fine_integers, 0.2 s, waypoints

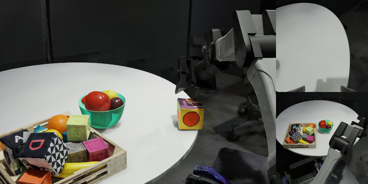R 361 -513 96, 66 -45 -59, -68 -69 -24, 74. Camera 41 496 577, 40 -81 -42, -90 -44 0
36066,-51303,9566,24213,-11700,13450,7400

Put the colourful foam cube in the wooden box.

35763,-50644,7394,24451,-11706,13210,7400
